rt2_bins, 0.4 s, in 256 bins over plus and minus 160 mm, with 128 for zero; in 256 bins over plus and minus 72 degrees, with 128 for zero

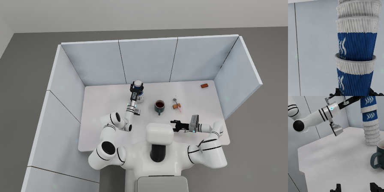R 288 -139 82, 26 88 -40, 89 -38 -25, 62. L 551 100 256, 95 -26 18, 27 96 -1, 59. Camera -159 49 1299, 50 1 -86, -2 -100 -2

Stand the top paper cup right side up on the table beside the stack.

0 128 128 128 128 128 128 0 128 128 159 128 128 128 21
